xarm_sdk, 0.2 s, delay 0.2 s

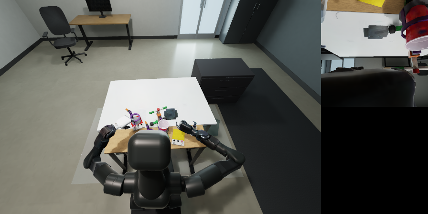R 476 -195 231, 80 16 -57, -18 98 3, 53, tips -55 86 167, -60 155 180, -50 91 113, -69 94 108, -86 95 101. L 433 211 246, 21 -20 -96, 69 -66 29, 44, tips -5 113 152, -4 179 160, 16 107 102, 27 112 103, 43 113 105. Camera -95 -35 1141, 63 1 -78, 2 -100 0
right.set_servo_cartesian([476.1, -195.4, 231.4, 177.4, 55.1, -172.0])
right.set_gripper_position(545)
right.move_thumb(-54.9, 86.0, 166.8)
right.move_index(-59.8, 155.3, 179.8)
right.move_middle(-50.4, 91.4, 112.9)
right.move_ring(-69.3, 93.9, 108.5)
right.move_little(-86.4, 95.4, 101.3)
left.set_servo_cartesian([432.6, 211.2, 245.7, 162.9, -0.1, 46.0])
left.set_gripper_position(431)
left.move_thumb(-4.5, 113.2, 152.0)
left.move_index(-3.7, 178.7, 159.6)
left.move_middle(16.1, 107.2, 101.6)
left.move_ring(26.6, 112.0, 103.3)
left.move_little(42.7, 113.3, 105.2)

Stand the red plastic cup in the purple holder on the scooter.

finish()
